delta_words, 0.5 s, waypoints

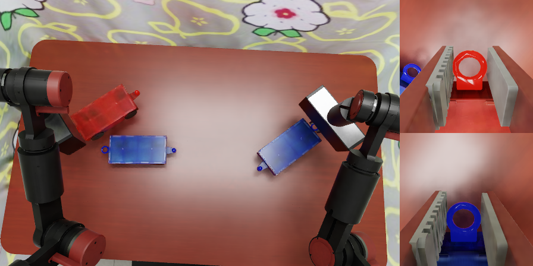R 302 741 157, 15 98 10, 58 0 -81, 21. L -310 710 134, -7 100 -5, -56 0 83, 21. Camera 805, 0 98 18, 100 0 0

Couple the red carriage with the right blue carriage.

R left 11 near 5 ccw 7 close 21 L right 27 up 1 away 7 cw 2 close 21
